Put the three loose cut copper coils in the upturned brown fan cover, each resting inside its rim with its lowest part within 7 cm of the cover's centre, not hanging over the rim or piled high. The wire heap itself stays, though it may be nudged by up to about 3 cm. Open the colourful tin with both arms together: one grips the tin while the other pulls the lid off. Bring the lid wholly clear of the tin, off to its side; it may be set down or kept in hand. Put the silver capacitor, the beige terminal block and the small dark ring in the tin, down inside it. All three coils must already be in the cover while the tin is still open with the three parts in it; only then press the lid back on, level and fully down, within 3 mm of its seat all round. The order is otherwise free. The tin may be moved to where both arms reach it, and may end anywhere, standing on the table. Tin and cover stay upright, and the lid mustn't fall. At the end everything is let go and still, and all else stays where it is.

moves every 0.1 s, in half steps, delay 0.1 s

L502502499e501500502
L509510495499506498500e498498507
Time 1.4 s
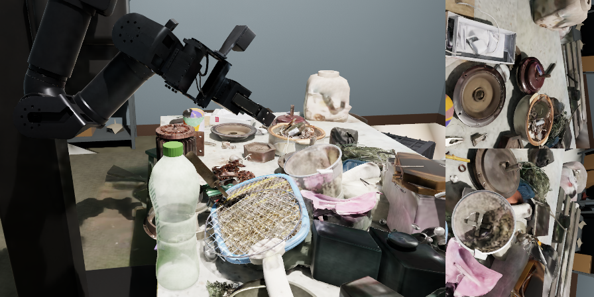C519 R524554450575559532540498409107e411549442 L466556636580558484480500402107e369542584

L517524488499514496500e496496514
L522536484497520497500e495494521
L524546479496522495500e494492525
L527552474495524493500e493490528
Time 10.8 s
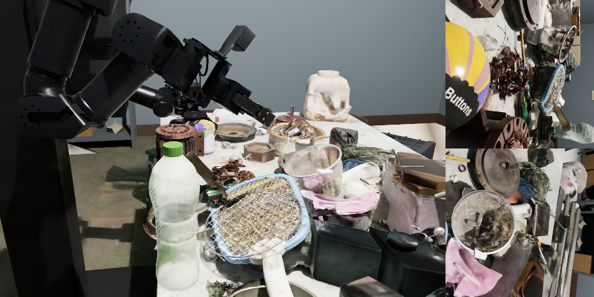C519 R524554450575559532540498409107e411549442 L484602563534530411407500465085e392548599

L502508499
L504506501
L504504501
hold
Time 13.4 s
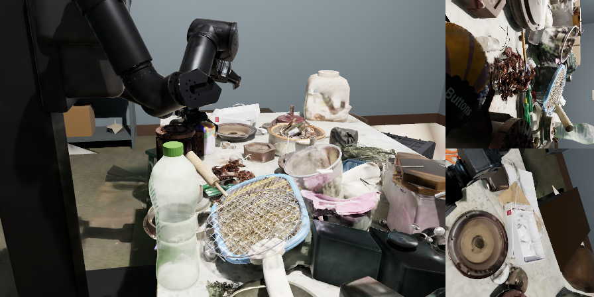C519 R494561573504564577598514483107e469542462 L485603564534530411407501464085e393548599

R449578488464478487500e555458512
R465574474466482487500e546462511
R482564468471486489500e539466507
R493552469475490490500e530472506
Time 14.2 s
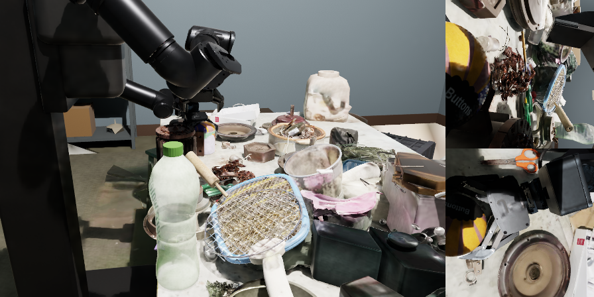C519 R482583566500586551600501500107e483531465 L485603563534530411407501464085e393548599

hold
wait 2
R503524508
R502542516
R497546516
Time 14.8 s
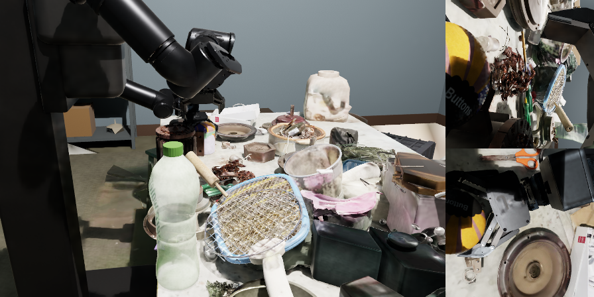C519 R483585567500586551600500499107e483531466 L485603563534530411407501464085e393548599

R496536514e510488511
R498528511e512486509
R505524507
R500514506
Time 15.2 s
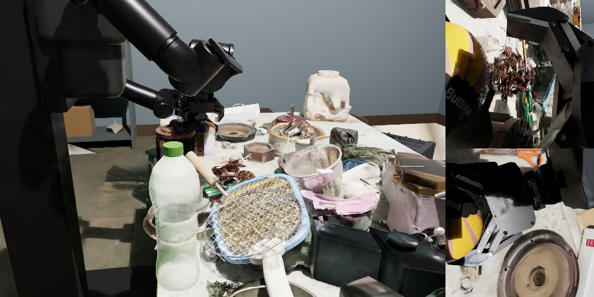C519 R483593570500586550600500499107e484530467 L485603563534530411407501464085e393548599

R496512506
R498512507
R496512506
R496510506
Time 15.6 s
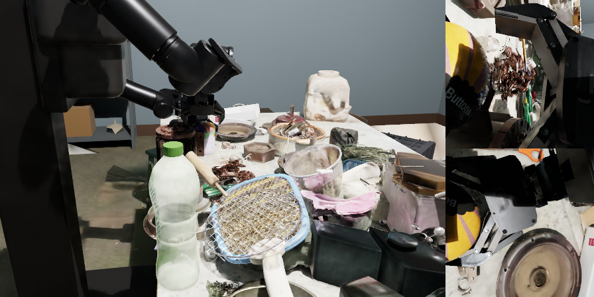C519 R483595571500587550600500499107e484530468 L485603563534530411407501464085e393548599

R496510506
R496512506
R495508504
R494504502500498500460e505494502
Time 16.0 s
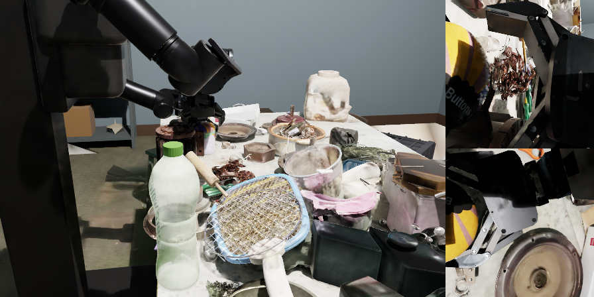C519 R483597572501587550600500499107e484530469 L485603563534530411407501464085e393548599

R494502502500498500460e505494502
R502502499500500500460
R498502501501500502460
R498502501500500500460
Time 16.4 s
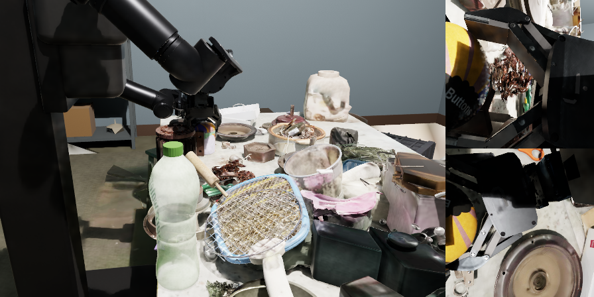C519 R483597572500586550600500500087e484530469 L485603563534530411407501464085e393548599

R498502501498500501460
hold
hold
hold
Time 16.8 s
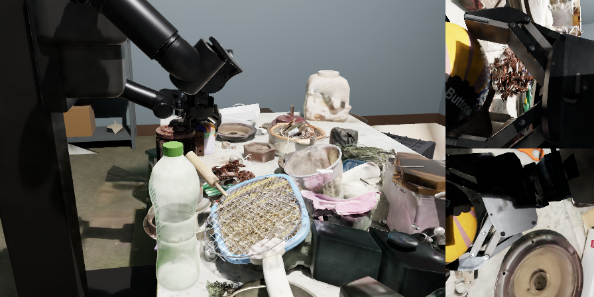C519 R483597572500587550600500500087e484530470 L485603564534530411407501464085e393548599

hold
R498494501
R498488501
R498476501
R499464503
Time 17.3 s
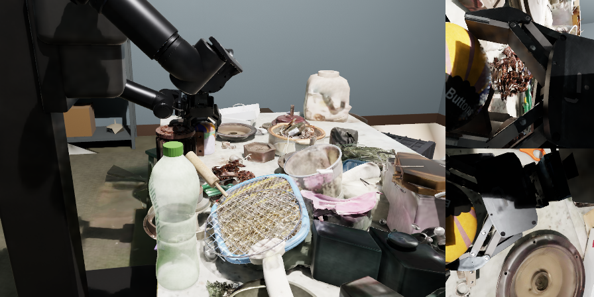C519 R482596571500587549600500500087e484529470 L485603563534530411406501465085e393548599

R500446506 L500502506
R499442504 L499502504
R503424508 L499502504
R503410508e529464509 L499502504
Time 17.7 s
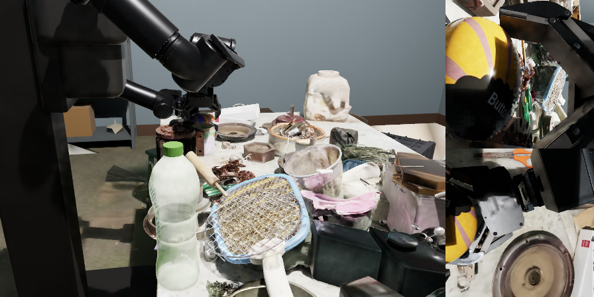C519 R482587571499587548600501500087e486528470 L485603563534530411406501465085e393548599

R505438509e525468504 L499502504
R515476505 L499502504
L499502504
L499500504
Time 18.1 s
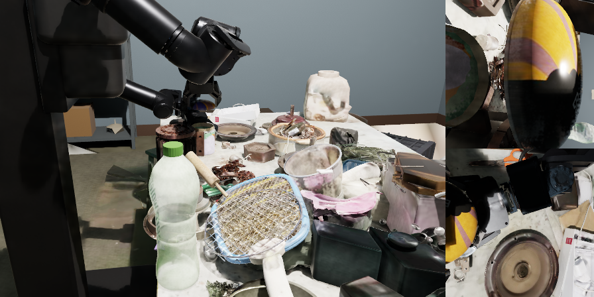C519 R482577572500587550600501500087e489524471 L485603563534530411406501465085e393548599

L499500504
L499502504
L499502504
L499502504
L499502504
L499500504
L499500504
L499502504
L499502504
R503502497503502501490e499502492 L499500504
R515506488504506505490e498508475 L499500504
R530514472506512511490e494514453 L499502504
R548518457510520516490e488520430 L499502504
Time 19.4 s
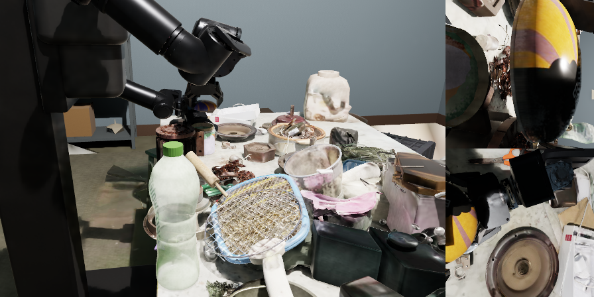C519 R485578571499586552600502497087e488525468 L485603563534530411406501465085e393548599

R563524437512524517490e482522407 L499500504
R576526416514526516490e473518389 L499500504
R583528392515526514490e462512376 L499502504
R589526369514526510490e452504364 L499502504
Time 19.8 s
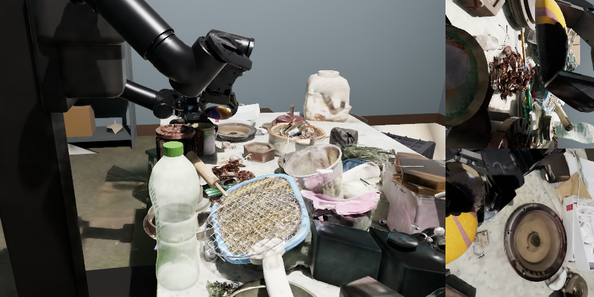C519 R498581558499580561598514483087e485527449 L485603563534530411406501465085e393548599

R585522346513524506490e442490361 L499500504
R578514332510520499490e436474361 L499500504
R564506316504512494490e431456365 L499502504
R546496312497504491490e430440376 L499502504
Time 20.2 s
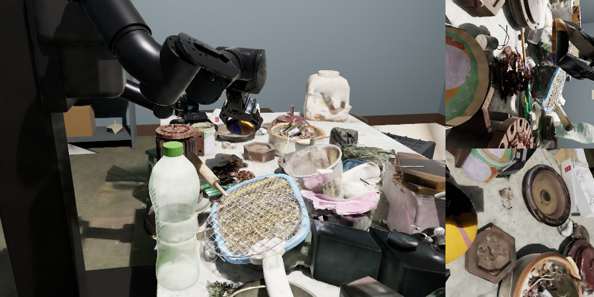C519 R516583528507573568594517472087e474524423 L485603563534530411406501465085e393548599

R531484313492498488490e431426389 L499500504
R510474325487488488490e435414402 L499500504
R495470338483482489490e441406419 L499502504
R481468358480478492490e451404435 L499502504
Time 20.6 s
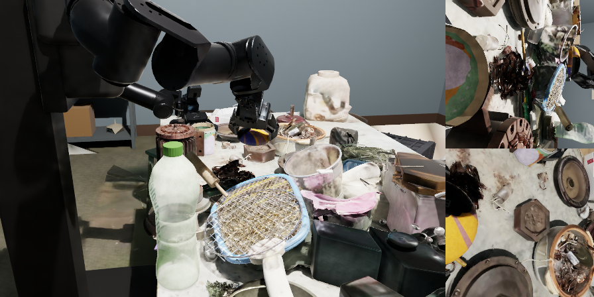C519 R521578493510576565597507477087e461509401 L485603563534530411406501465085e393548599

R475468377478478493490e459408451 L499500504
R471470400479476495490e468416465 L499500504
R470476422480478498490e477430478 L499502504
R476482445485484501490e486448486 L499502504
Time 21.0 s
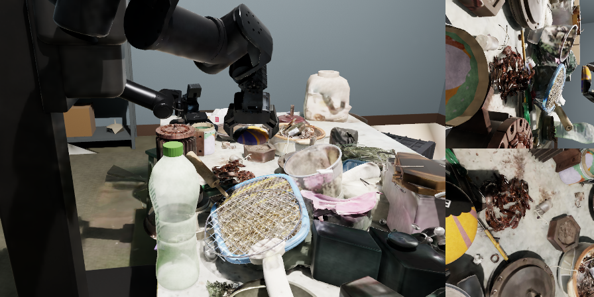C519 R516571470503584555600500494087e454492392 L485603563534530411406501465085e393548599

R487488469492490501490e491468493 L499500504
R493496486e497488497 L499500504
R497500497 L499502504
R496502499 L499502504
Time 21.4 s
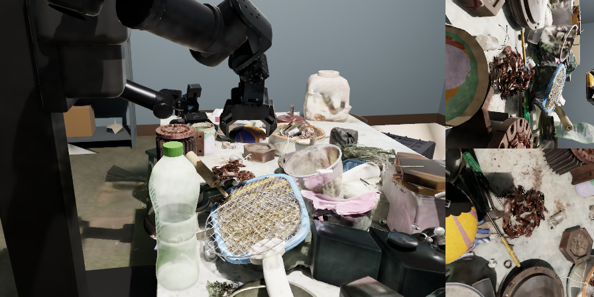C519 R514568465500586550600500500087e452486390 L485603563534530411406501465085e393548599

L499500504
L499500504
L499502504
L499502504
L499500504
L499500504
L499502504
L499502504
L499500504
L499500504
L499502504
L499502504503500501522
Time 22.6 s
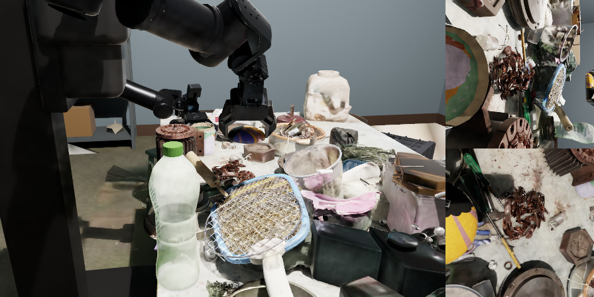C519 R514568465500586550600500500087e452486390 L485603563534530411406501465085e393548599

L499500504503500501522
L499498504500500500519
L505492502499500496507
L505492502
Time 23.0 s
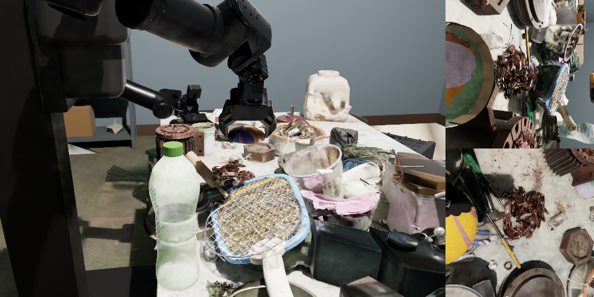C519 R514568465500586550600500500087e452486390 L484604563533532411406499465106e392548599

L505492502
L505492502
L504490501
L505478502
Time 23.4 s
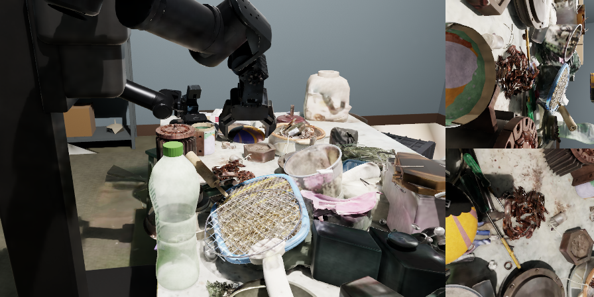C519 R514568465500586550600500500087e452486390 L484605563533532411406500465106e392548599

L503466503
L502462506
L502462506
L502462506
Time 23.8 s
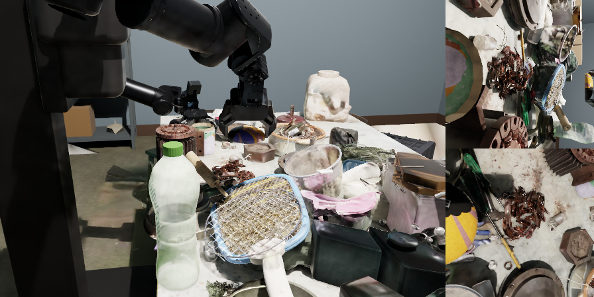C519 R514568465500586550600500500087e452486390 L484600564534531411406500465106e390547600

L500462506
L499470504
L501470504
L501466504
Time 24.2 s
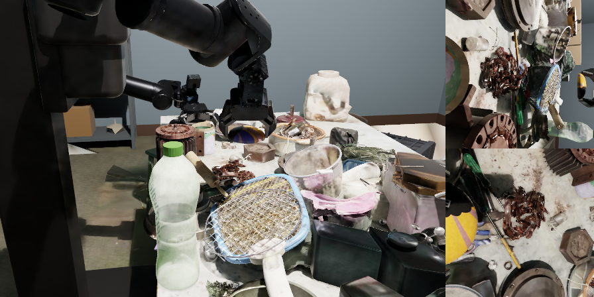C519 R514568465500586550600500500087e452486390 L484595564534531411406500465106e387546601

L502462506
L499462504
L499462504
L499462504
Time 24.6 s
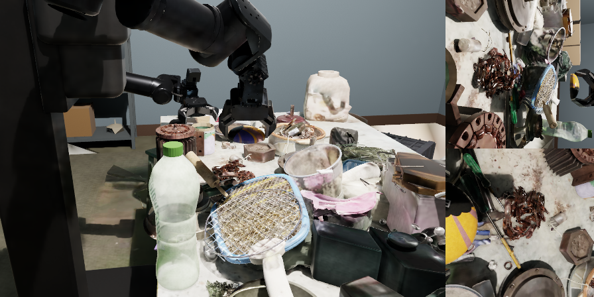C519 R514568465500586550600500500087e452486390 L484589565534531411407500464106e385544603

L501468504
L501480504
L501490502
L501492502
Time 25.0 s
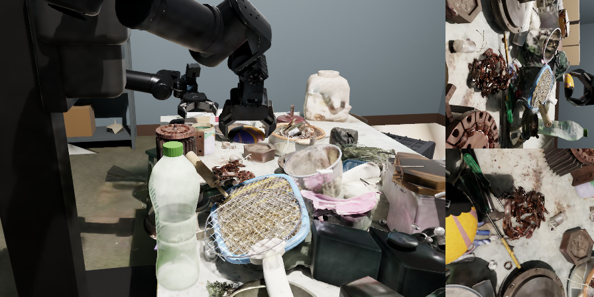C519 R514568465500586550600500500087e452486390 L484585565534531411407500465106e384544604

L503492501
L503492501
L502490499
L502490499
L503490501
L501492502
L503492501
L503492501
L503492501
L503490501
L502490499
L502492499
L501494502
L501494502
L506492494501502496500e504502501
L518488474504508488500e521508499
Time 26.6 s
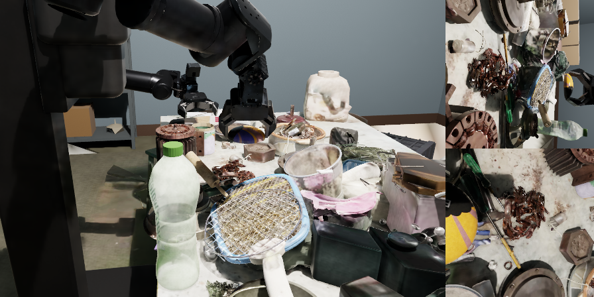C519 R514568465500586550600500500087e452486390 L484585565534531411406500465106e385544604

L536482447509518478500e543516495
L552472420513528466500e568524493
L562462395517538453500e588526490
L565452377523544445500e604524488
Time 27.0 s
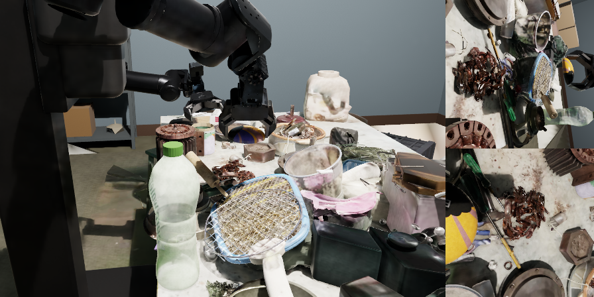C519 R514568465500586550600500500087e452486390 L491583554526535410404520480106e394547603

L559448367527552439500e617516488
L546446361531560432500e628506489
L535452365534564428500e634494488
L520464378538568429500e636482488
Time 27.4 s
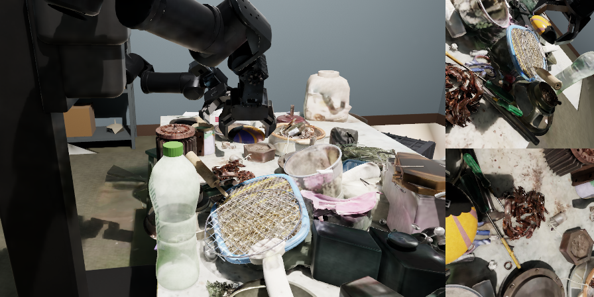C519 R514568465500586550600500500087e452486390 L500576527509548413423559525106e417549600

L511478399543570430500e633468487
L509492423545568431500e625458487
L510504452547566436500e615450489
L513514478548560445500e600446490
